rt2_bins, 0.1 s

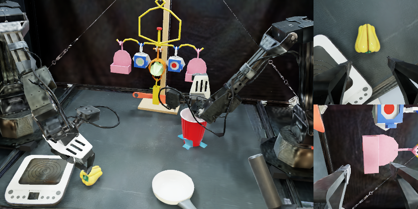R 162 -136 191, 99 16 0, 0 0 100, 62. L -209 169 82, 33 -19 -93, -49 -87 0, 57. Camera -808 -98 618, 88 9 -47, 12 -99 4

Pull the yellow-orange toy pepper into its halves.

0 126 128 129 128 128 128 1 128 128 128 128 128 128 20
